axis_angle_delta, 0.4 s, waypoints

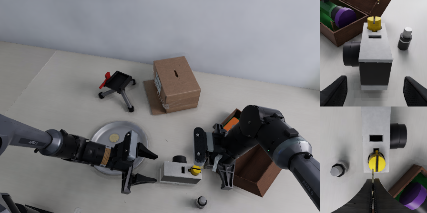R 249 -135 138, -6 27 -96, 98 21 0, 1. L 220 14 85, 18 -85 -49, -98 -21 1, 64. Camera 1 -67 688, 58 15 -80, 25 -97 0

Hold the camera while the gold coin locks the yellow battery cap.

right position: 0.0 0.0 0.0; rotation: -0.34 -0.08 0.94 0.3; gripper: 0.0
left position: 0.1 -0.4 -1.5; rotation: -0.21 -0.98 0.00 0.3; gripper: 6.4
